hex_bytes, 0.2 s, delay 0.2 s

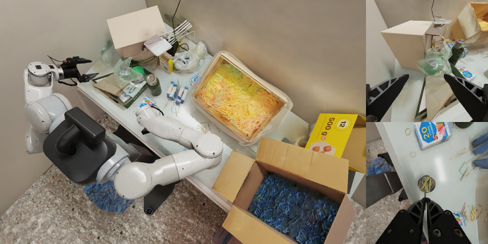R -151 1106 176, 1 100 -3, 84 1 55, 3. L -499 999 502, 70 58 41, 51 0 -86, 82. Camera 1231, 0 98 20, 100 0 0

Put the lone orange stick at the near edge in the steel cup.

8088088D381480A802FFB800800800800800800000
